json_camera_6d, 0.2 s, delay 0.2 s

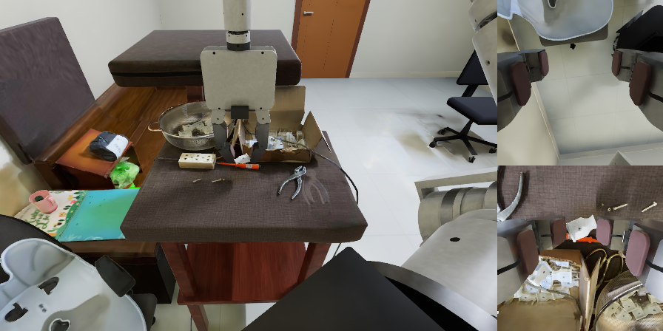R -18 -22 660, 0 77 64, -100 -2 3, 42. L -618 344 366, 4 79 61, 99 4 -11, 102. Base. Head -35 40. Camera 475, 0 -76 -65
{"right": {"position": [-0.018, -0.022, 0.660], "rotation": [-0.041, 0.639, -0.768, -0.999, -0.024, 0.033], "gripper": 0.042}, "left": {"position": [-0.618, 0.344, 0.366], "rotation": [0.107, -0.613, 0.783, 0.994, 0.036, -0.108], "gripper": 0.102}, "base": [0.000, 0.000, 0.000], "head": [-0.610, 0.696]}

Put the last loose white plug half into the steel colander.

{"right": {"position": [-0.091, -0.093, 0.673], "rotation": [-0.029, 0.730, -0.683, -0.998, -0.060, -0.022], "gripper": 0.041}, "left": {"position": [-0.618, 0.345, 0.366], "rotation": [0.107, -0.613, 0.783, 0.994, 0.036, -0.108], "gripper": 0.102}, "base": [0.000, 0.000, -0.002], "head": [-0.610, 0.696]}
